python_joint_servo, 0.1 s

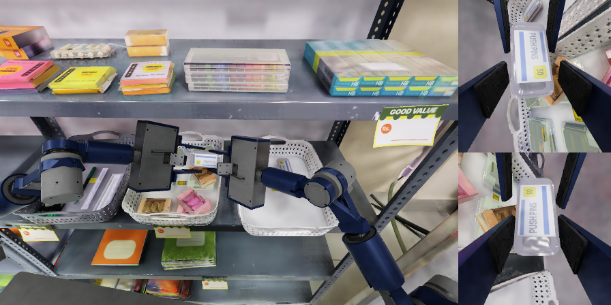R joints -61 97 52 -100 23 60 -71, 539 118 133, 55 74 -38, 56 1 83, 44. L joints -119 -56 145 -138 -19 70 32, 532 165 136, 61 -56 -56, -66 4 -75, 57. Torso joints 488. Base. Head 10 42. Camera 115 11 552, 74 11 -67, 15 -99 0
right.servo_j([-1.058, 1.699, 0.914, -1.745, 0.403, 1.044, -1.234])
right.gripper.move(0.044)
left.servo_j([-2.075, -0.971, 2.539, -2.413, -0.328, 1.216, 0.559])
left.gripper.move(0.057)
torso.move(0.488)
base.move(0.000, 0.000, 0.000)
head.move(0.174, 0.731)

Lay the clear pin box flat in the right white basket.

right.servo_j([-1.058, 1.696, 0.914, -1.747, 0.405, 1.045, -1.234])
right.gripper.move(0.000)
left.servo_j([-2.077, -0.964, 2.537, -2.422, -0.338, 1.218, 0.557])
base.move(0.000, 0.000, 0.001)
